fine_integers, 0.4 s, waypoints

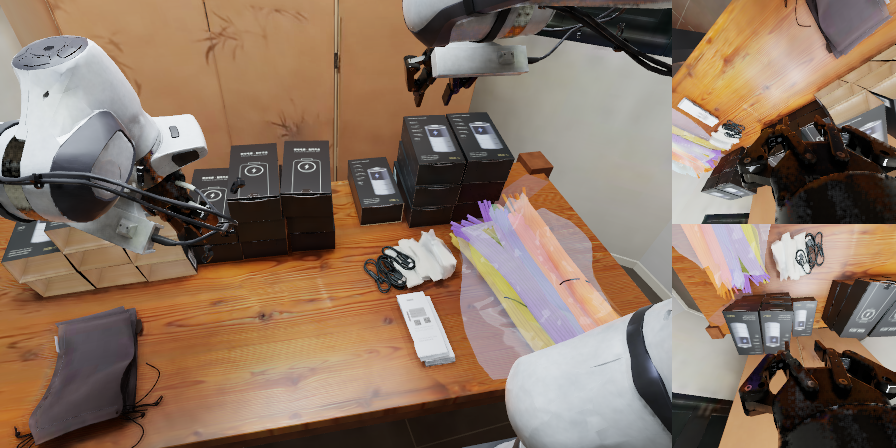R 562 -293 328, 32 1 -95, 3 100 1, 49. L 404 148 222, 23 -15 -96, 54 84 1, 51. Camera -117 6 720, 70 -12 -70, -17 -99 0
56249,-29319,32840,420,28184,142,4925,40380,14801,22208,8168,27524,-1067,5058

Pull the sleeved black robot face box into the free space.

67392,-25311,29494,384,29280,59,4990,44291,1979,16252,7703,27575,-2496,5030
